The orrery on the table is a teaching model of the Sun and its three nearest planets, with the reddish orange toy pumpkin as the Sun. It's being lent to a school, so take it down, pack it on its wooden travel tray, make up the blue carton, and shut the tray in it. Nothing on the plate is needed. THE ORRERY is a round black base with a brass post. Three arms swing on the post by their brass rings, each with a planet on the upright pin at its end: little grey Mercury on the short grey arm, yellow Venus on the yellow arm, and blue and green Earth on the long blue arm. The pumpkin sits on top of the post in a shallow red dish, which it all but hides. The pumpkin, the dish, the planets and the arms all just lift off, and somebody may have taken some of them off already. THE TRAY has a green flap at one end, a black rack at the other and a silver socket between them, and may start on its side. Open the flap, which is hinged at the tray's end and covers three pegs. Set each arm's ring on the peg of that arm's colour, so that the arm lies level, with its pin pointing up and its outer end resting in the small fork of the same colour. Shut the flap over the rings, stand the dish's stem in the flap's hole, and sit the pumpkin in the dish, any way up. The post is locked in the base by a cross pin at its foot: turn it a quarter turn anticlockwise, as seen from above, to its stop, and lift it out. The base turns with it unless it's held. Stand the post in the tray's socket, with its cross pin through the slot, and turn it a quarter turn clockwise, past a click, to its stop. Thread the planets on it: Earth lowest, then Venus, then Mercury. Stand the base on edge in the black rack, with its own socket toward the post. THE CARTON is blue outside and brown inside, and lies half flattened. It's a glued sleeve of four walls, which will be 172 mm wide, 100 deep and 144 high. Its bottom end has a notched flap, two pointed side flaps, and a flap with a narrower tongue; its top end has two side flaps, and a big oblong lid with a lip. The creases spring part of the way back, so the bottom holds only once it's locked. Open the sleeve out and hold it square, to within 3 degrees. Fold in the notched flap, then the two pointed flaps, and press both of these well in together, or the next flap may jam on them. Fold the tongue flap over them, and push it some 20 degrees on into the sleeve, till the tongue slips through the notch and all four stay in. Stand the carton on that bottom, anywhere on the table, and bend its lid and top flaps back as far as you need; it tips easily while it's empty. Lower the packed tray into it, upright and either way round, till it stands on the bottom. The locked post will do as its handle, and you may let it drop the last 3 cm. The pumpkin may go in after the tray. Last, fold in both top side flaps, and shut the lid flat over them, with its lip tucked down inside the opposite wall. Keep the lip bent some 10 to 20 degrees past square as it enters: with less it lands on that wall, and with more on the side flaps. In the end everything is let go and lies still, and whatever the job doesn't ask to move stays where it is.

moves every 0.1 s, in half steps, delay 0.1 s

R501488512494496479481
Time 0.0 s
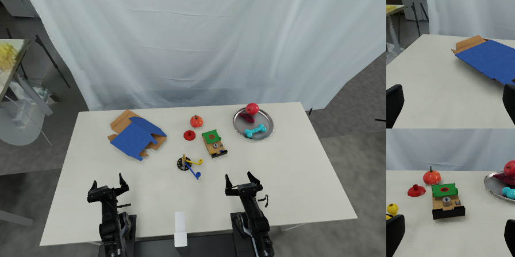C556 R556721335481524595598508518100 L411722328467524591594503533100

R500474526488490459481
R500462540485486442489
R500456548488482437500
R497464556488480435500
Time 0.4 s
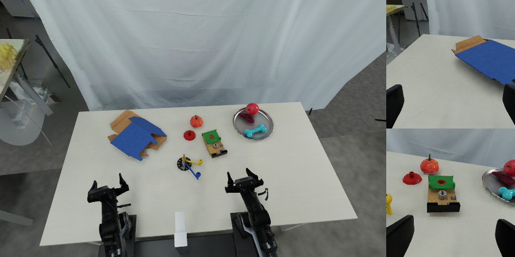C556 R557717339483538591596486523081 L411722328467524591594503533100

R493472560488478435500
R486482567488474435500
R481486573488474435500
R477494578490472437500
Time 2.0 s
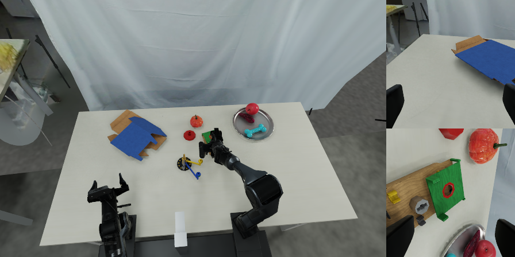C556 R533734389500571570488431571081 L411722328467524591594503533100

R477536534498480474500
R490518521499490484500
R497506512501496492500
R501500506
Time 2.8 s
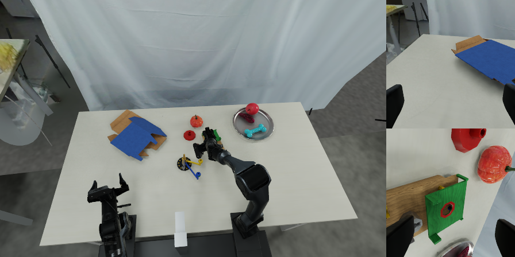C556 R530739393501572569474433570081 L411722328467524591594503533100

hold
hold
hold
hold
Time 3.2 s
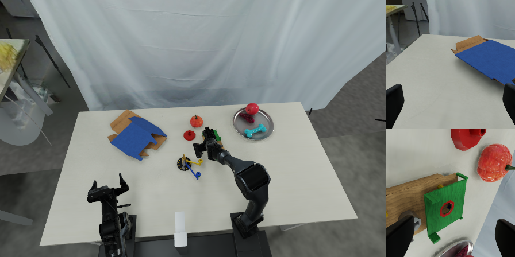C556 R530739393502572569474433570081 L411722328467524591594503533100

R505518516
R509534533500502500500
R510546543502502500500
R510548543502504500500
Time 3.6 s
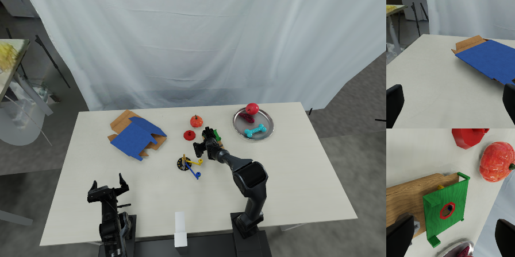C556 R531743397504572570474433570081 L411722328467524591594503533100

R503538536
R497530532
R498518520
R501508510
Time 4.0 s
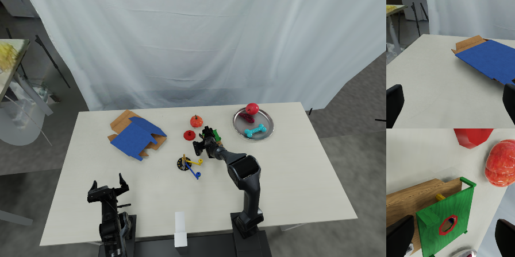C556 R531749402504571570474433570081 L411722328467524591594503533100

R501498510
R499490514
R499474514
R499462510
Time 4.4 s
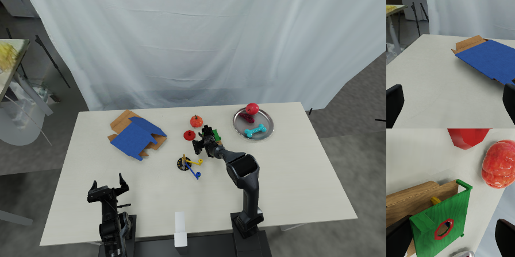C556 R530748404504571570474433569081 L411722328467524591594503533100

R499450512
R496440518
R496440524
R496444526
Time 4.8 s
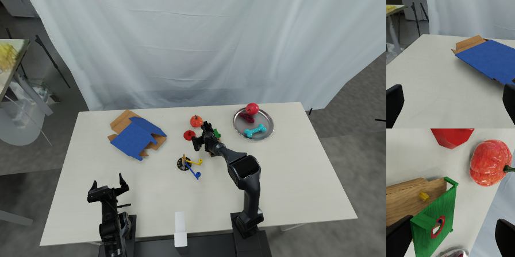C556 R528741406504572570474433570081 L411722328467524591594503533100

R497448530500500502500
R495452534
R500466524
R503486512
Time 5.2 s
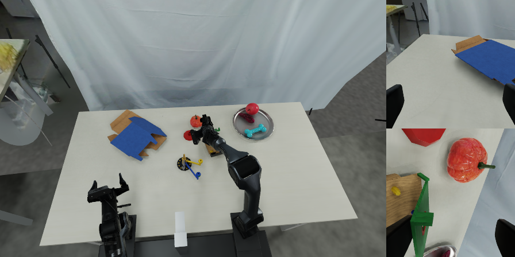C556 R527733411504571570475433569081 L411722328467524591594503533100

R508500503
R508502503
R508500503
R506500501
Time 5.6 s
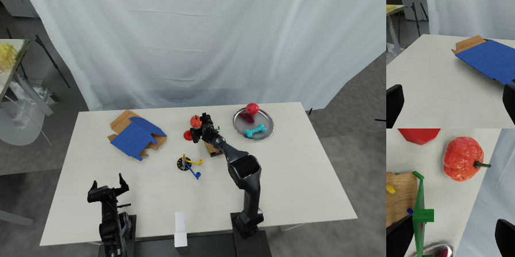C556 R527733411504572570475433570081 L411722328467524591594503533100

R504500500
hold
hold
hold
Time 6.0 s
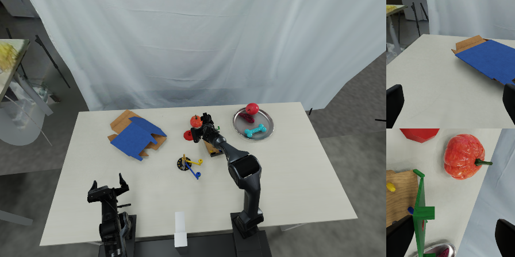C556 R528733411504572569475433570081 L411722328467524591594503533100

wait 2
R502484474499502506500
R505468446499506510500
R509470447496522524460
R510480461493534535460
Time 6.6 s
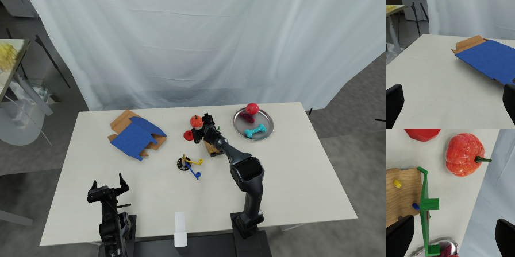C556 R529729407503572569481432571067 L411722328467524591594503533100

R508496477488544545460
R512504483485548549460
R515504487485550549466
R513496493489550549483
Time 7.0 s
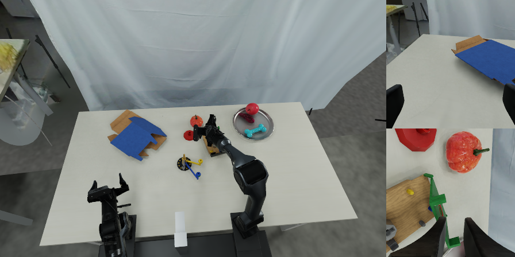C556 R530731403501577563515437576000 L411722328467524591594503533100

R511492495491548549500
R511490495491548551500
R511492495489550551500
R509492495489550551500
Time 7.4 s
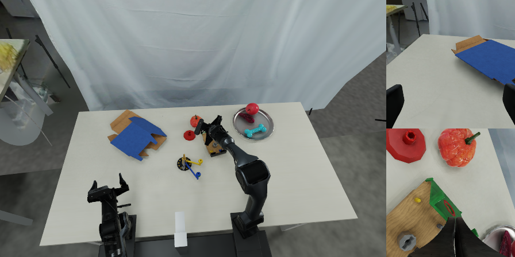C556 R532731402496581559550450571000 L411722328467524591594503533100

R509492495489550551500
R509494495491548549500
R508498497491548549500
R508506497491548551500
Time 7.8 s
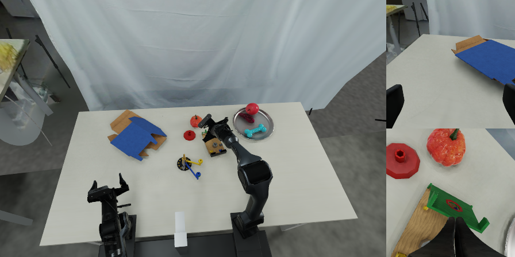C556 R534731401491582556578471556000 L411722328467524591594503533100

R509530495489548551500
R509552495489548549500
R504576496493534535500
R502594498496520520500
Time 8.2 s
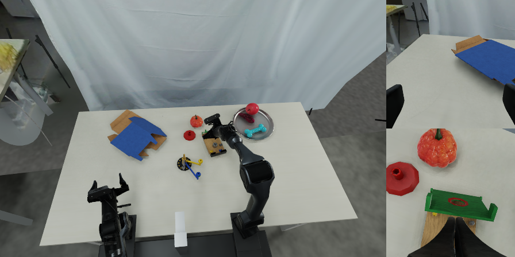C556 R534737401483582555594496535000 L411722328467524591594503533100

R500582498497510510500
R500562498500504504500
R500534498
R500516500
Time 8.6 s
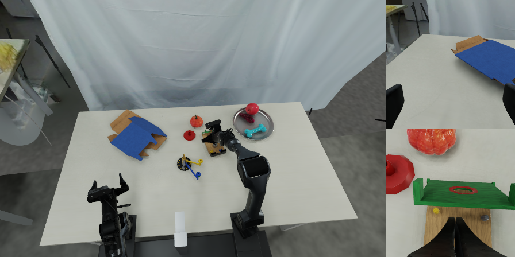C556 R534748400482582555595500531000 L411722328467524591594503533100

R502508498
R502508498
R502508496
R500508496
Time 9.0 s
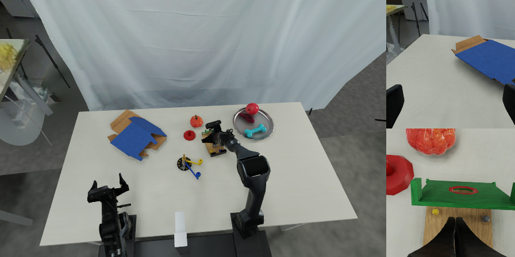C556 R534748401482581556595500531000 L411722328467524591594503533100

R500508496
R500506498
hold
hold
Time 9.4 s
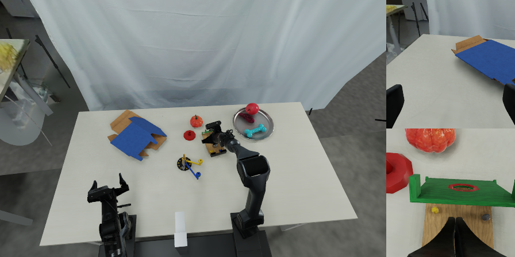C556 R534749400482581555595500531000 L411722328467524591594503533100

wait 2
R493518515
R485538533
R482546543
R482538545
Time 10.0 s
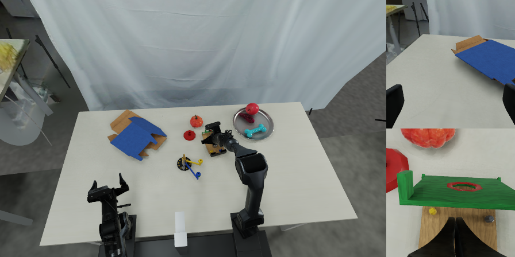C556 R534755403483583554595500531000 L411722328467524591594503533100

R482526539
R483518533
R486506523
R489502513
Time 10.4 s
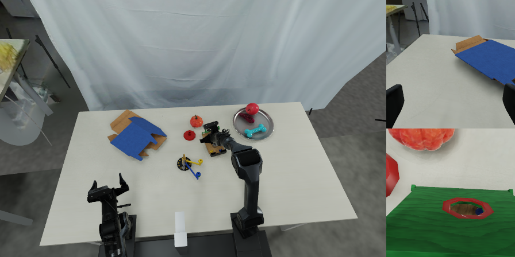C556 R533759408483581555595499531000 L411722328467524591594503533100

R492504503486500497500
R492506501471500491500
R492508495457500488500
R495508491453500486500
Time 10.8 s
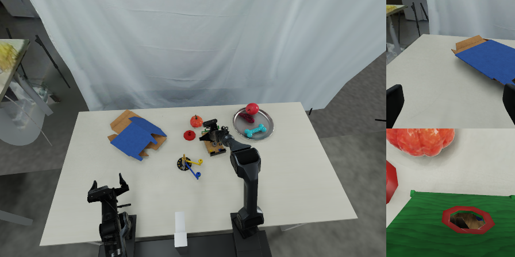C556 R532759409485587547595500530000 L411722328467524591594503533100

R497510486451500483500
R499510484449500483500
R502510480449500483500
R502510478449500483500
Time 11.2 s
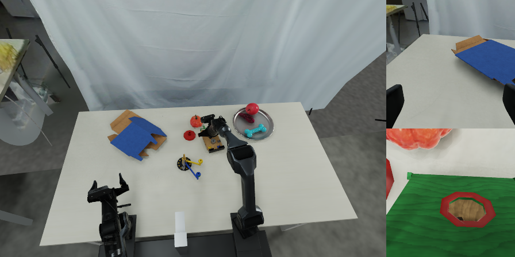C556 R532759409492597524595501530000 L411722328467524591594503533100

R499506486465500487500
R496500496481500492500
R493496505494500495500
R491492515502500498500
